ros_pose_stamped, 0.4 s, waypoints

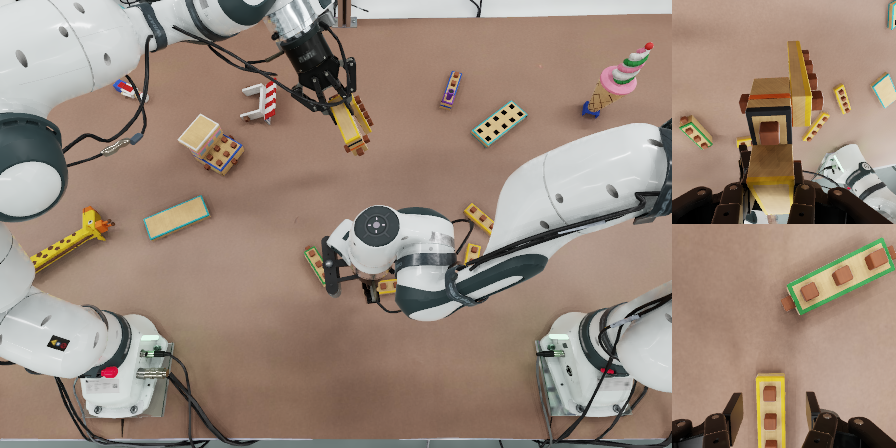R 137 -38 63, -2 -2 -100, 99 12 -2, 56. L 419 20 317, -43 -45 -78, 27 -89 36, 32. Camera -89 23 1038, 35 1 -94, 0 -100 -1
right_pose: {position: {x: 0.1365, y: -0.0384, z: 0.0634}, orientation: {x: -0.663, y: -0.749, z: 0.013, w: 0.000}}
right_gripper: {position: 0.0564}
left_pose: {position: {x: 0.4190, y: 0.0202, z: 0.3171}, orientation: {x: 0.940, y: 0.085, z: -0.250, w: 0.216}}
left_gripper: {position: 0.0319}

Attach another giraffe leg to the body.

right_pose: {position: {x: 0.1288, y: -0.0451, z: 0.0553}, orientation: {x: -0.663, y: -0.749, z: 0.000, w: -0.003}}
right_gripper: {position: 0.0558}
left_pose: {position: {x: 0.4189, y: 0.0202, z: 0.3170}, orientation: {x: 0.940, y: 0.085, z: -0.250, w: 0.216}}
left_gripper: {position: 0.0003}
